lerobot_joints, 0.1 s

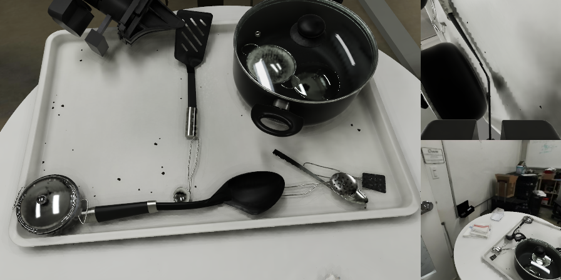R joints -33 167 105 -46 -63 2, 385 -66 59, 37 83 -43, -50 -21 -84, 1. Camera 901 0 539, -45 0 -89, 0 100 -1
{"j1.pos": -32.7, "j2.pos": 166.9, "j3.pos": 105.2, "j4.pos": -46.0, "j5.pos": -63.5, "j6.pos": 2.0, "grip.pos": 2}

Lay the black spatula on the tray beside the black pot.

{"j1.pos": -32.7, "j2.pos": 166.3, "j3.pos": 105.0, "j4.pos": -46.0, "j5.pos": -63.7, "j6.pos": 2.0, "grip.pos": 1}
